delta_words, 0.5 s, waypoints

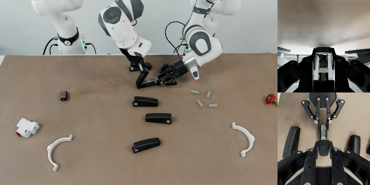R 42 767 675, 38 92 10, 24 0 -97, 27. L 109 872 693, -82 53 -22, 27 1 -96, 29. Camera 891, 1 81 58, 100 -2 0

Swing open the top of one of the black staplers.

R left 81 down 2 near 23 ccw 1 tipright 1 close 27 L right 3 down 3 away 1 tipaway 0 close 29
